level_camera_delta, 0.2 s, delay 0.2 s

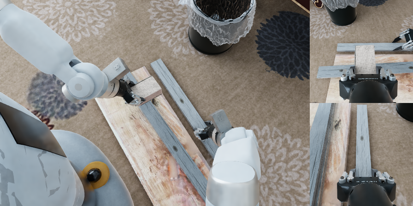R 172 1108 345, -24 87 43, 87 -1 50, 48. L -52 957 416, 43 87 25, 51 -1 -86, 59. Camera 1128, 0 93 37, 100 0 0

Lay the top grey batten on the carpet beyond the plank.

R499499501500501500518 L500500500500500500490
